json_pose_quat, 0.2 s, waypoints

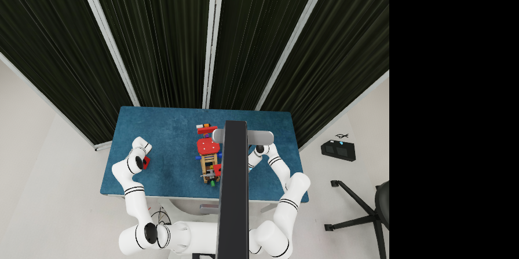R 342 -83 117, 28 94 -19, -35 -9 -93, 36, tips -9 74 133, -8 132 140, -15 90 84, -33 89 79, -52 94 76. L 408 384 29, -14 -50 -85, 24 82 -52, 46, tips -7 60 137, -6 126 144, 5 84 86, 23 85 82, 42 91 79. Camera -11 51 1268, 48 1 -88, 4 -100 1
{"right": {"position": [0.342, -0.083, 0.117], "rotation": [0.634, -0.738, 0.230, 0.009], "gripper": 0.036, "thumb": [-0.009, 0.074, 0.133], "index": [-0.008, 0.132, 0.140], "middle": [-0.015, 0.090, 0.084], "ring": [-0.033, 0.089, 0.079], "little": [-0.052, 0.094, 0.076]}, "left": {"position": [0.408, 0.384, 0.029], "rotation": [0.036, -0.135, -0.954, 0.267], "gripper": 0.046, "thumb": [-0.007, 0.060, 0.137], "index": [-0.006, 0.126, 0.144], "middle": [0.005, 0.084, 0.086], "ring": [0.023, 0.085, 0.082], "little": [0.042, 0.091, 0.079]}}

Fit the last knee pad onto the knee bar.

{"right": {"rotation": [0.635, -0.738, 0.230, 0.010], "gripper": 0.000, "thumb": [-0.009, 0.073, 0.133], "index": [-0.008, 0.131, 0.139]}, "left": {"position": [0.408, 0.384, 0.026], "rotation": [0.035, -0.136, -0.954, 0.265], "gripper": 0.053, "thumb": [-0.007, 0.060, 0.136], "middle": [0.006, 0.084, 0.087]}}
